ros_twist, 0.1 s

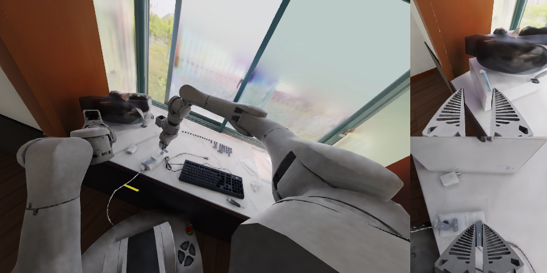R 564 -139 91, 19 8 -98, 54 -84 4, 13. L 602 147 191, 81 16 -57, 20 -98 0, 69. Base. Head -29 44. Camera 51 -3 653, 63 -51 -59, -40 -86 31

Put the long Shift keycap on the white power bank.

right_twist: {linear: {x: 0.043, y: 0.136, z: -0.025}, angular: {x: 0.02, y: -0.08, z: -0.01}}
right_gripper: {position: 0.008}
left_twist: {linear: {x: 0.000, y: 0.000, z: 0.000}, angular: {x: 0.00, y: 0.00, z: 0.00}}
left_gripper: {position: 0.070}
cmd_vel: {linear: {x: 0.000, y: 0.000}, angular: {z: 0.00}}
head: {pan: 0.00, tilt: 0.00}
